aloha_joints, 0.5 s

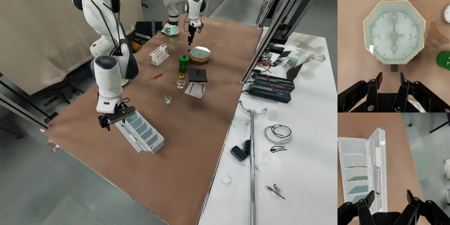R joints 3 14 -48 -112 -3 129 -23, 438 -962 248, -8 -24 -97, -29 -92 26, 80. L joints -25 10 -20 -129 6 138 -55, 385 148 147, 0 0 -100, 11 -99 0, 48. Camera 852 -1125 857, -29 49 -82, 88 48 -2
[-0.439, 0.176, -0.351, -2.252, 0.101, 2.404, -0.954, 0.54, 0.052, 0.253, -0.837, -1.959, -0.049, 2.246, -0.402, 0.91]

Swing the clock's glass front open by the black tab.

[-0.454, 0.230, -0.344, -2.261, 0.138, 2.467, -0.995, 0.55, 0.052, 0.253, -0.837, -1.959, -0.049, 2.246, -0.402, 0.91]
